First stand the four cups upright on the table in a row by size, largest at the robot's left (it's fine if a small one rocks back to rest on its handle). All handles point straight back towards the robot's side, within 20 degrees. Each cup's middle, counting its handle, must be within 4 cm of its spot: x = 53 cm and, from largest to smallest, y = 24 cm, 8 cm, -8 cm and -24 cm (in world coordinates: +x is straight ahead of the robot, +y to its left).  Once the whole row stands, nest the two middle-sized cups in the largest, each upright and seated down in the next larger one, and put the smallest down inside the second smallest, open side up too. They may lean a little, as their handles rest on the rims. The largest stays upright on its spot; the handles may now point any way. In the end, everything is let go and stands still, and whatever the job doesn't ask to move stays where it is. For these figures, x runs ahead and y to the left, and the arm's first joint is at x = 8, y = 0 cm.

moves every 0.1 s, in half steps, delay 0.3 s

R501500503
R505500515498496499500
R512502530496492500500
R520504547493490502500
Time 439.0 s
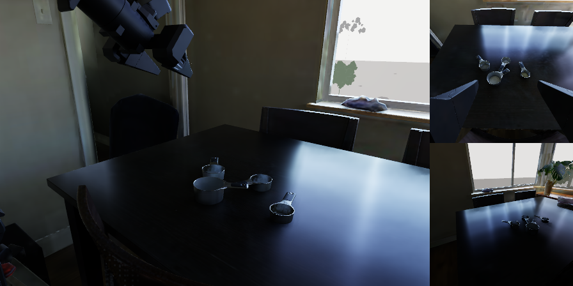C519 R480510390549564559577500436086

R523510561491488501500
R526520575489484500500
R528528586488480502500
R531538596488480502500
R531550602487478501500
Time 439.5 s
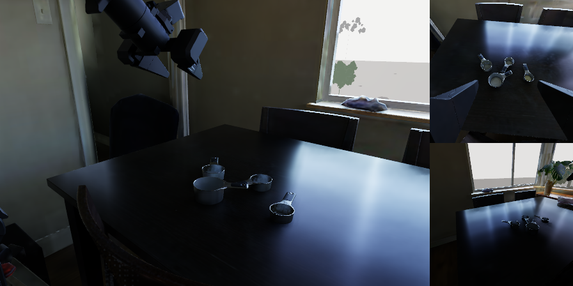C519 R484513400544569558582497442086

R526566607487476501500
R522578608487476501500
R518588608486476503500
R512598606486474503500
R507606597487474501500
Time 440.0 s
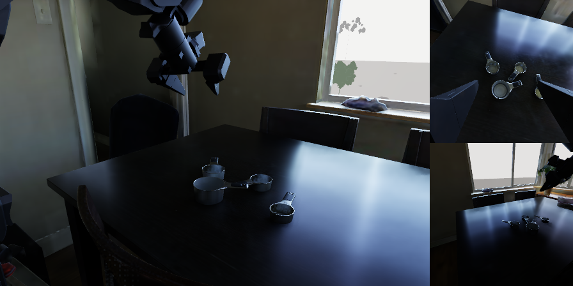C519 R491527425531576557591493460086

R498614587487476501500
R493612577488478502500
R489608567490480503500
R487600555493482502500
R485588544493484502500
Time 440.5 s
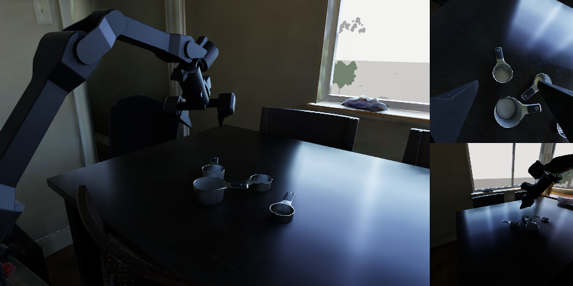C519 R492554449518584552598491481086

R487572533495486502500
R489552523497490501500
R493530512
R498510506
hold
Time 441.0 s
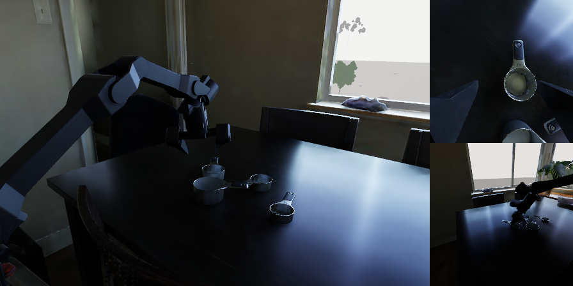C519 R488578460508587548600493496086

hold
hold
hold
hold
hold
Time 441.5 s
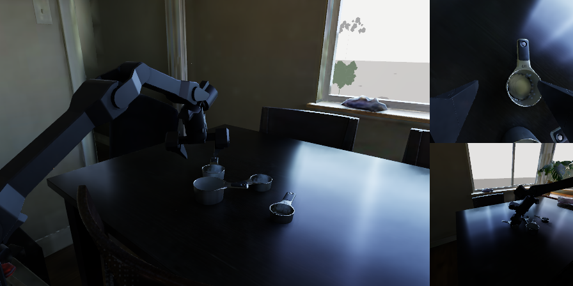C519 R488580461508587548600493497086

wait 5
R501512503500500500460
R506522502500502500460
R503524503500502500460
R502524501498500499474
R503528499
R503532499
R503532499
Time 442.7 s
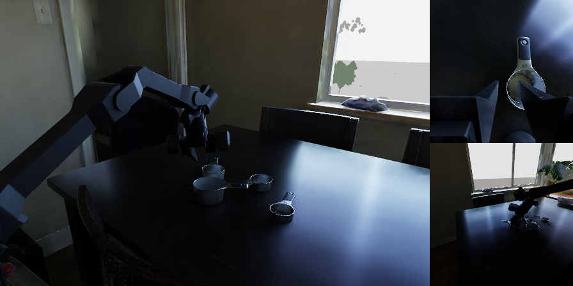C519 R488583462508587548600492497028

R503532499
R503530499
R500522500
R500516500
R500510500500500500476
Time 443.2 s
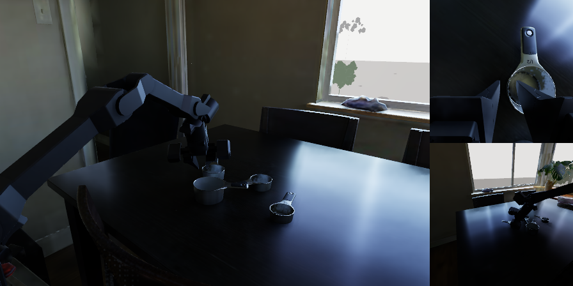C519 R489591461509587548600492497024

R500504500500500500476
R500502500499500502491
hold
hold
hold
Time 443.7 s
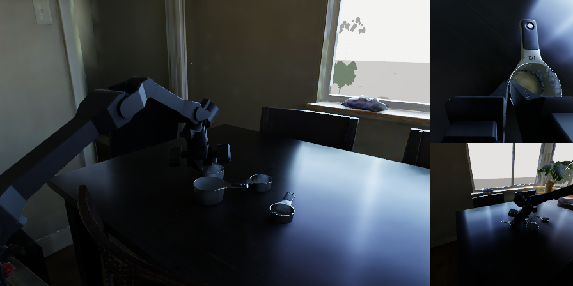C519 R489593462509587548600492497002

R499490497
R499478497
R498474499
R501470496504496495498
R501470492507492492498
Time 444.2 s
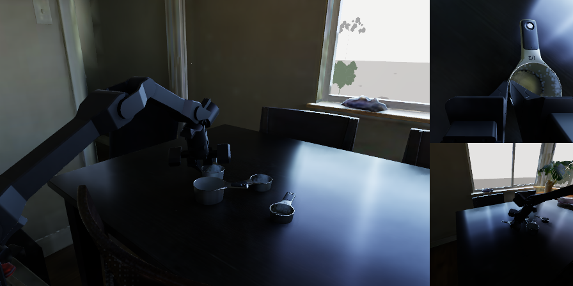C519 R489593461508588547600493497002

R501476492507492492498
R501478487500490496498
R500476485493488495498
R499476487493488495498
R501476486495486496498
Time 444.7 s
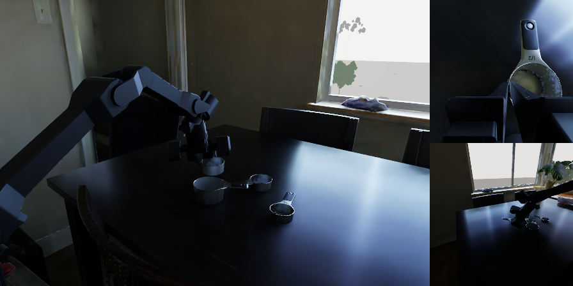C519 R489586460509586551599489501002

R500476483493484495498
R498478482493486497498
R498478482493486497498
R497476481493484497498
R497478480493482495498
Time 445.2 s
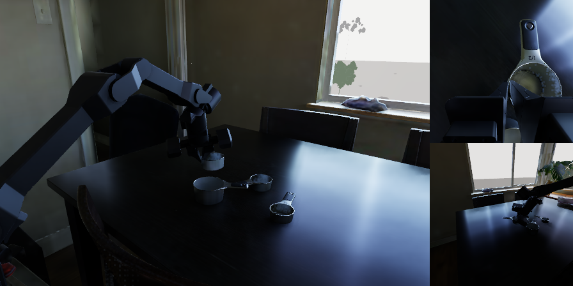C519 R489581455506589546598486514002

R499476480493482495498
R497478480493482497498
R496476477493482497498
R498484488496488499498
R501492498
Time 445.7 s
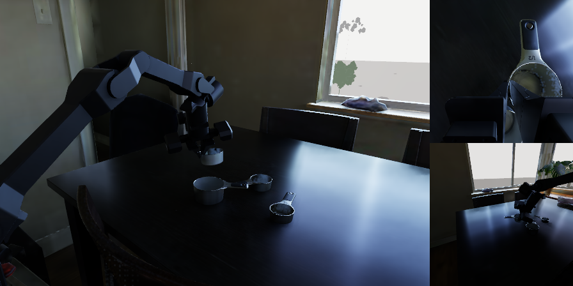C519 R488576451502591541594485529002

hold
hold
hold
hold
R500486500
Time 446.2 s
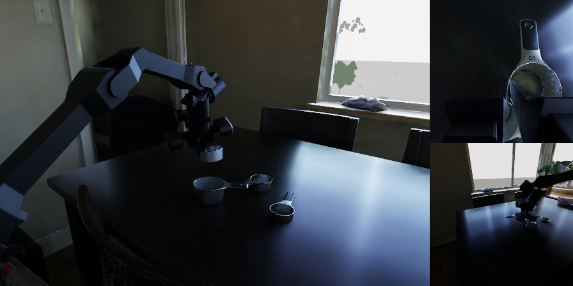C519 R488574449500592539592485536002

R500474500
R500468500
R500478500503502499498
R500490500
hold
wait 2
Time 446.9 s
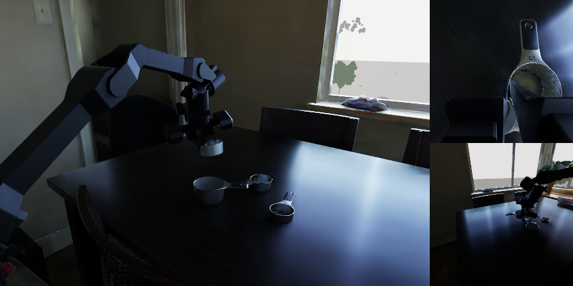C519 R488569449500592539592484535002

hold
R501500498500498500498
R498504493498494499498
R497508486494488500498
R496512477492482499498
R496514473490476498498
R494518465490470498498
R491516462490466498498
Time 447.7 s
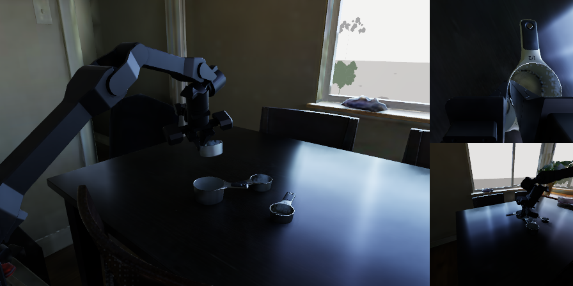C519 R487569447499593537590485540002

R489518457489462500498
R486516454488460502498
R485516451488456502498
R484514448490454505498
R482512448491452505498
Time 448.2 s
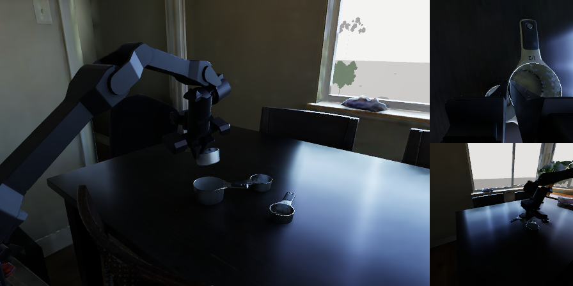C519 R486573437490596528575489565002

R482510448494454509498
R479508449496454509498
R479506449498454510498
R479504451500454511498
R480502453501456513498
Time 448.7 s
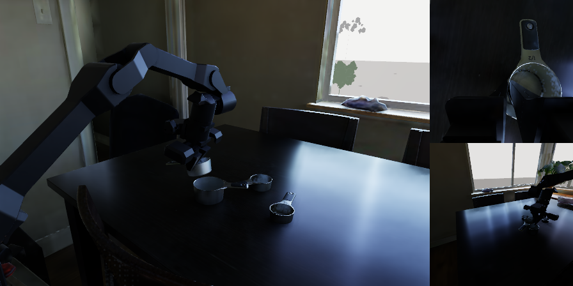C519 R482576425476596515545497589002

R481500456501460513498
R482498458503464514498
R481498462503468514498
R483496467504472512498
R485496473505476510498
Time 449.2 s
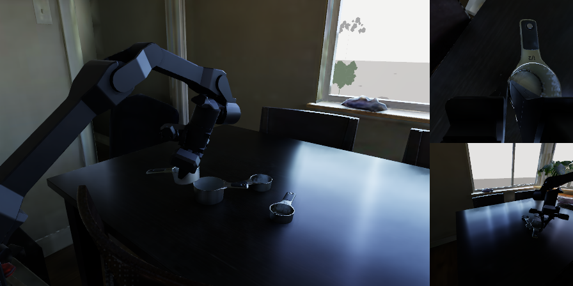C519 R477576413462593504509499600002

R489496479505480509498
R491498484503486508498
R494498489502492505498
R497498497
hold
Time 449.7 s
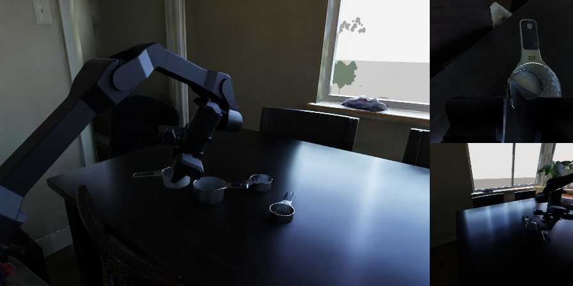C519 R474575406454589499488495599002

hold
hold
hold
hold
hold
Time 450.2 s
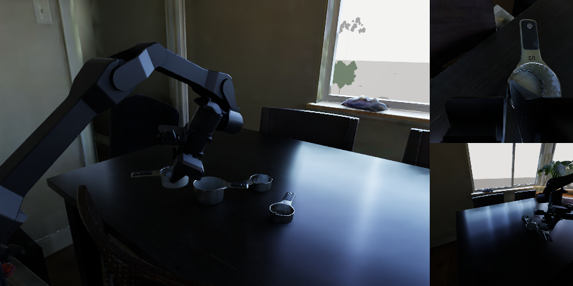C519 R473575406452588499486494599002

hold
R500512500
R500524500
R498532499
R500528500
R500526500
R500528500
R500530500502498501498
R500528500
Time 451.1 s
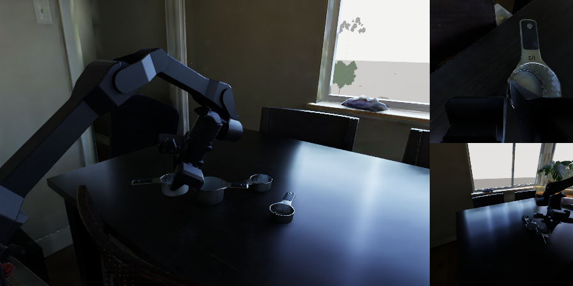C519 R473580405452588499486494599002

R500528500
R500528500
R500530500
R498528499
R499522497
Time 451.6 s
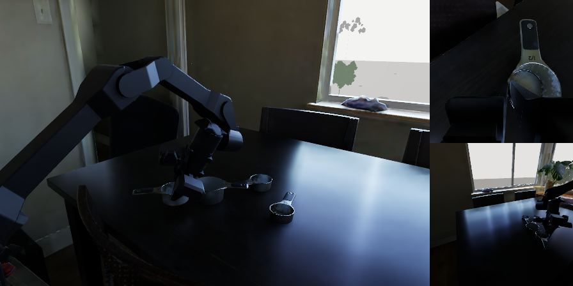C519 R473587405452588499485493599002

R498516499
R500508500499500502522
R500504500499500502522
R500500500500500500517
hold
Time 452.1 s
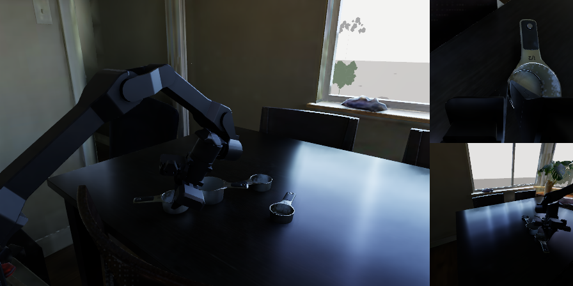C519 R473593405452588499485493599004

hold
hold
hold
hold
R500488500
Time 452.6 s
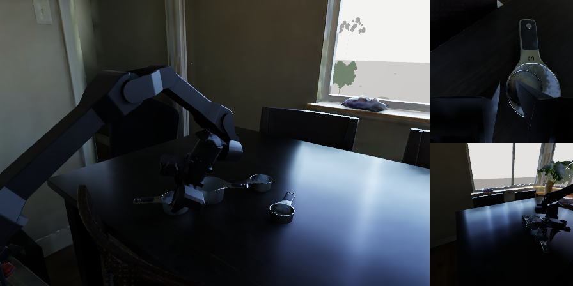C519 R473593405451587499485493599024

R499476497
R501470498
R501470498
R501474498
R506474500503502499500
R511474504502502494500
R513474505502502494500
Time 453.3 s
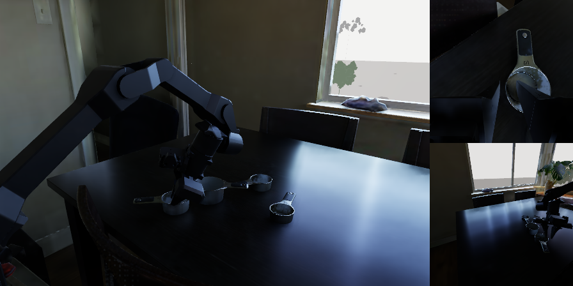C519 R473587405451587499485493599024

R515474506502504494522
R517476507503504493522
R519476507504504491511
R513484505502502494500
R506492502
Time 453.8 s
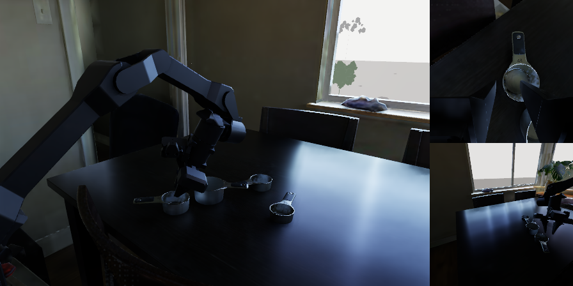C519 R476581406455589502487491599041

hold
hold
hold
R514506508502504494500
R552516525508514480500
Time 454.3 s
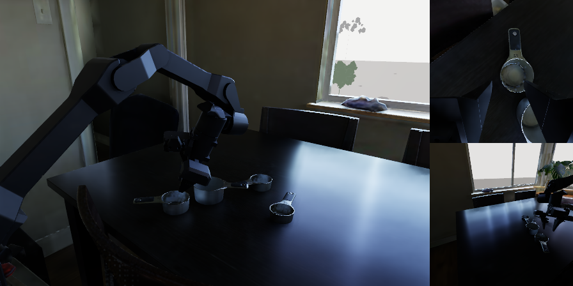C519 R478578407458591504488490599046

R599518550515526463500
R631512565524536451500
R640498566526538450500
R624488556525534458500
R583486535517524472500
R537494515509510488500
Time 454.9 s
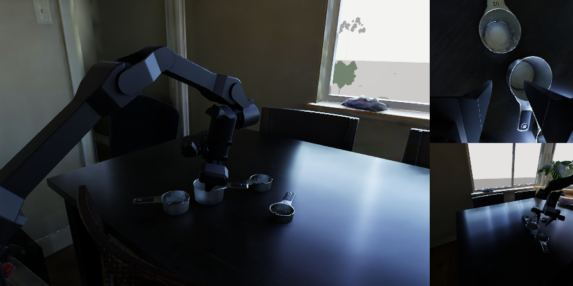C519 R498581417485597520503480598046

R507498505
hold
hold
hold
hold
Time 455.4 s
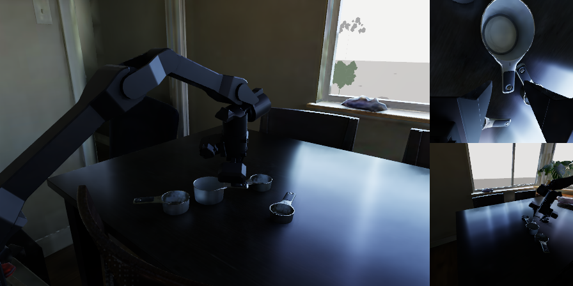C519 R512580422504595530512470595046

R500512504
R501522509
R498530510
R500524506
R502522507
R502524507
R501524509
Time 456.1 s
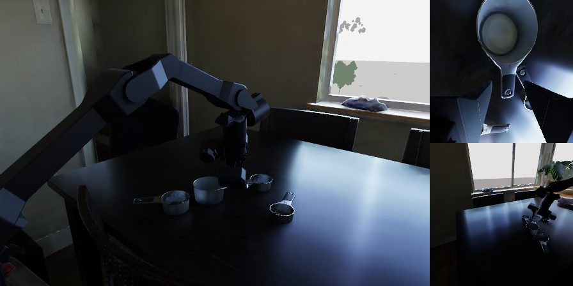C519 R512584424504595530512469594046

R502514505
R500510504
R501510503
R501508503500502500465
R500504500500502500465
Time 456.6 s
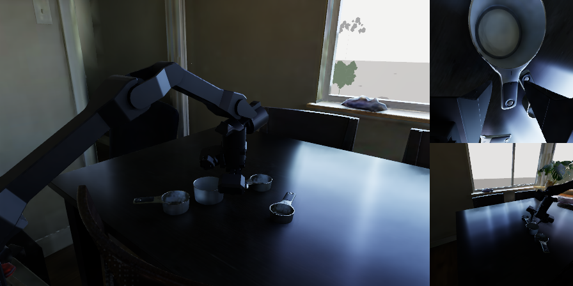C519 R512589426504595530512470595046

R500502500500500500480
R500502500500500500491
R500500500500500500491
R500500500500500500491
R500488500
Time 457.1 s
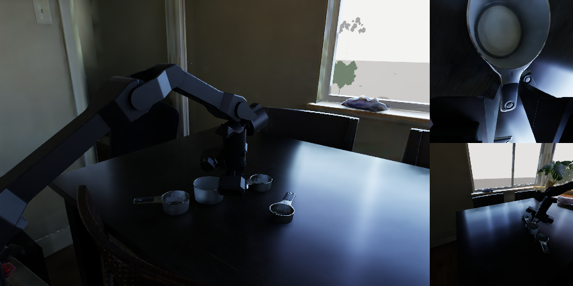C519 R512590426504595530512469594021

R500476500
R500474500
R494474504499506502490
R487474506499510504490
R484474507498514506490
R489478506499510504490
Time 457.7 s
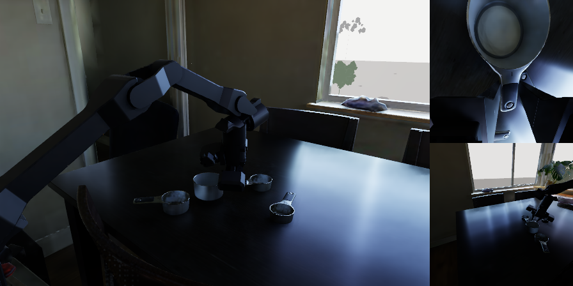C519 R512587426504595530513470594021

R497488503
R500494500
hold
hold
hold
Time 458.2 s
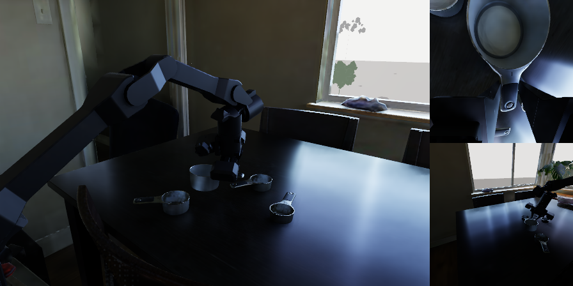C519 R509582427503596528520472594021

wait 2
R497500503500504500490
R491502505499508504490
R489502506499510504490
R484500507498514506490
R480502507497516507490
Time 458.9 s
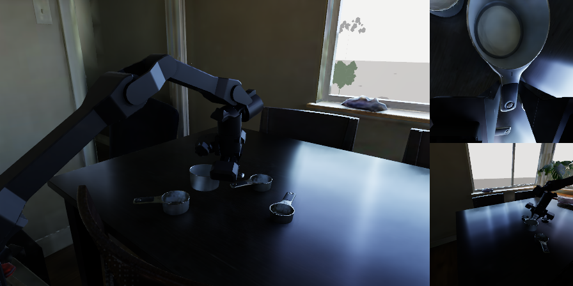C519 R509582427504596528522472593021

R477502510495520507490
R471504512495522507490
R470502512495526507490
R467502513494528509490
R465502512494530509490
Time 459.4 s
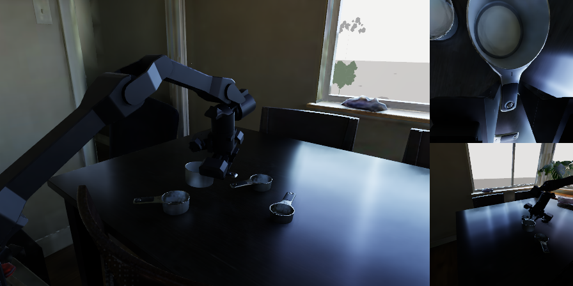C519 R504582429503597525536476590021

R463500513494532509490
R459504512493534508490
R456504513493536508490
R456504513493536508490
R454502512493538506490
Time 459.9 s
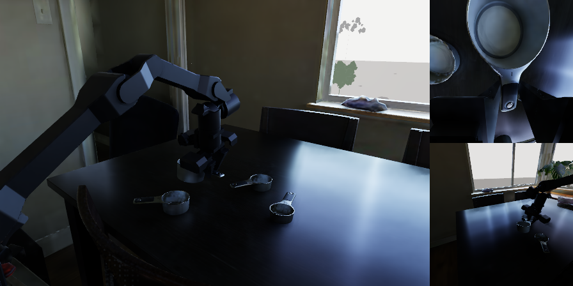C519 R495583433502598519559484579021

R455500510493540506490
R451502509492540503490
R451500509492542503490
R450502508492542503490
R452500507493542502490
